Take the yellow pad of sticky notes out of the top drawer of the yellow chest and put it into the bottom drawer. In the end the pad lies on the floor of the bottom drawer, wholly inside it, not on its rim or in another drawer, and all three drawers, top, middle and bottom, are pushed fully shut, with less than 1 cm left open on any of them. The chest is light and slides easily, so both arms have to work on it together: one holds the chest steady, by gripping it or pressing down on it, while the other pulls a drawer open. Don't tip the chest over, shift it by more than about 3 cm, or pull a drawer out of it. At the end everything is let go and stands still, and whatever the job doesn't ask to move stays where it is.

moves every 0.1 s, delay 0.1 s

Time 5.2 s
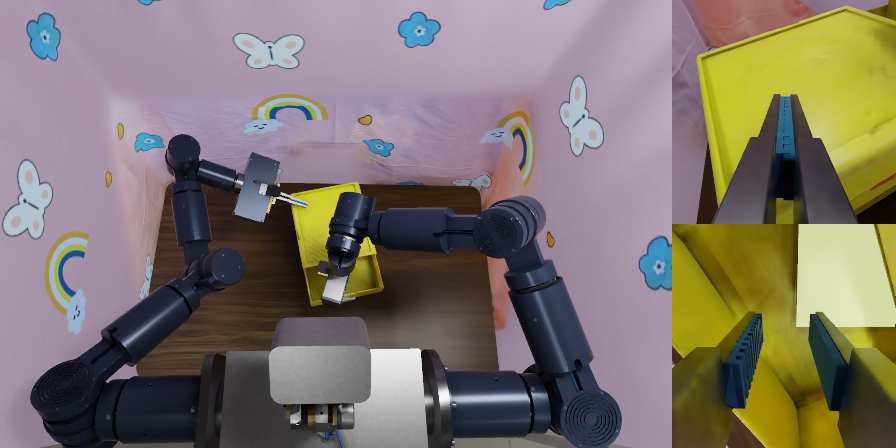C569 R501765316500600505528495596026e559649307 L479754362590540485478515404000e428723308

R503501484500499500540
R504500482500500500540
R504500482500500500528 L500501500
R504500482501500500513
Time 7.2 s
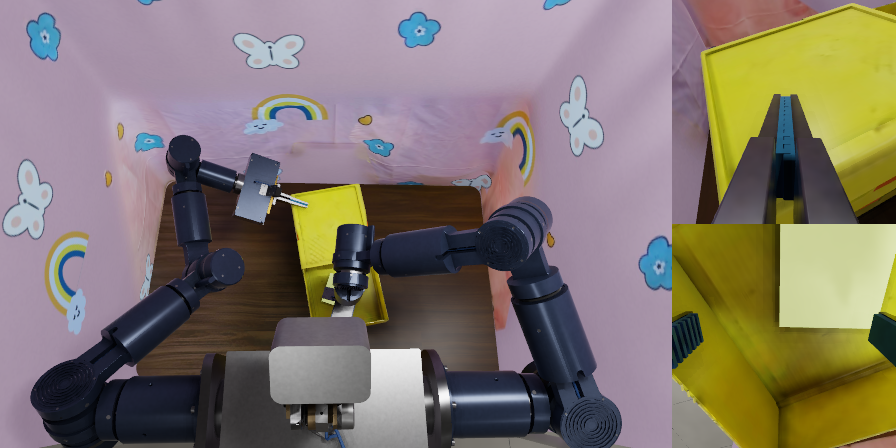C569 R504765301500600506527495596092e558644302 L479754362591540485478515404000e428723308

L500501500
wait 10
L500501500
hold
L499501500
hold
R497505512501500503500
R494510523502501507500
R495515523502501507500
R496518520501501505500
R498518511
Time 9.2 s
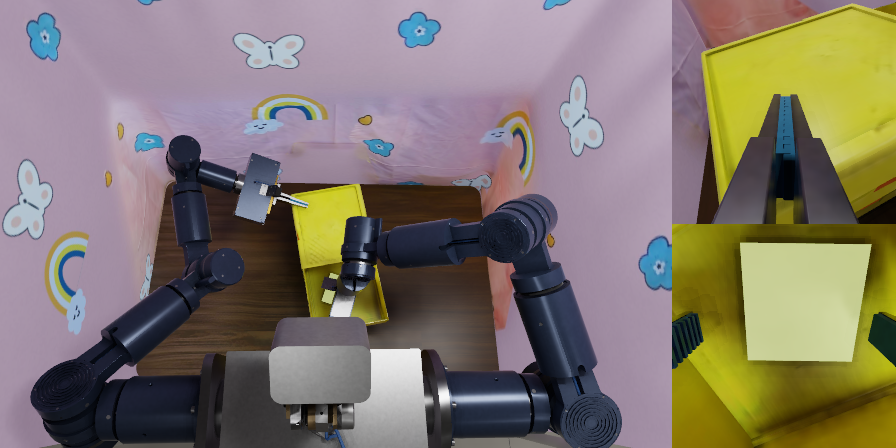C569 R502770309492599508528495596092e560646305 L479754362591540485478515404000e428724308

R499516502
R500509500 L500501500
R500502499
hold
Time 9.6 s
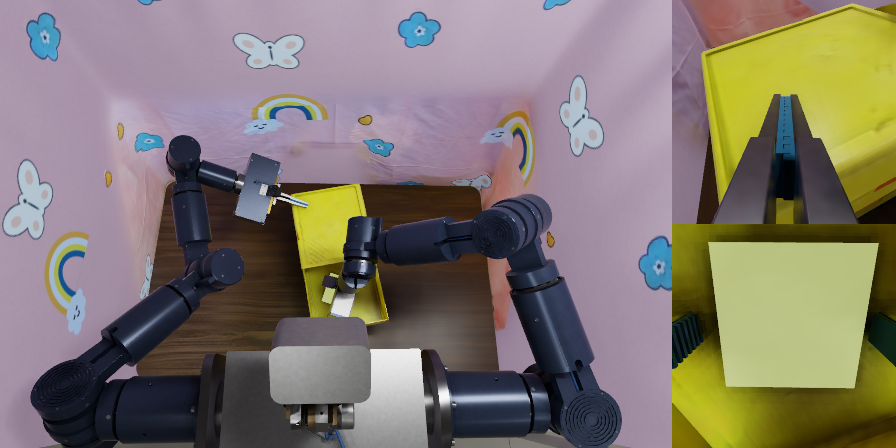C569 R502775311490599508529495596092e559650307 L479754363591539485478515404000e428724308

hold
hold
R500501500
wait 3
R500503501
R500504500
R500502500500500500495
R500500500500500501495
